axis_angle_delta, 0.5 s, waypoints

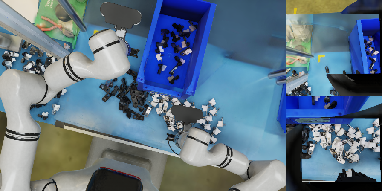R 194 -169 51, -9 0 -100, 6 -100 0, 22. L 446 84 208, 25 1 -97, -1 -100 -2, 38. Camera 276 -13 979, 5 1 -100, 25 -97 0

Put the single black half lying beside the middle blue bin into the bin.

right position: 0.1 -0.1 1.3; rotation: -0.46 -0.59 0.66 0.2; gripper: 0.0
left position: -0.4 10.7 -16.1; rotation: 0.08 0.29 0.95 17.2; gripper: 3.8
